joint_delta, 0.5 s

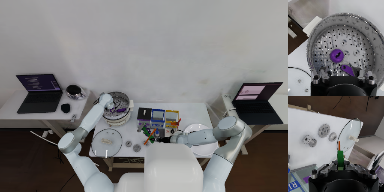R joints 54 56 -131 115 -29 -12 21, 413 -10 213, 29 77 -57, -29 63 72, 14. L joints -16 -43 46 -71 -148 20 -69, 689 341 255, 40 8 -91, 63 -75 21, 68. Camera -68 36 1339, 64 1 -77, 1 -100 -1

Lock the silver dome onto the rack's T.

R500500500500500500500486 L521498495369411531386508
